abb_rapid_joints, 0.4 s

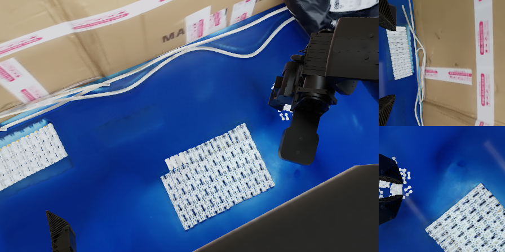R joints -31 -56 79 -105 44 9 59, 267 -232 18, 0 0 -100, 64 76 0, 19. L joints 59 7 5 -144 5 26 -5, 271 230 196, 81 -10 -57, -12 -99 0, 95. Camera 154 16 963, 16 -8 -98, -42 -91 0
T_ROB_R: MoveAbsJ [-30.6,-55.6,79.5,-105.2,44.0,8.8,58.8], vmax, fine, tool0;
T_ROB_R: g_MoveTo 18.9;
T_ROB_L: MoveAbsJ [58.9,7.2,5.3,-144.4,5.0,25.6,-4.6], vmax, fine, tool0;
T_ROB_L: g_MoveTo 94.6;

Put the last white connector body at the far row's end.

T_ROB_R: MoveAbsJ [-30.7,-56.4,79.2,-106.7,43.6,9.0,59.5], vmax, fine, tool0;
T_ROB_R: g_MoveTo 13.7;
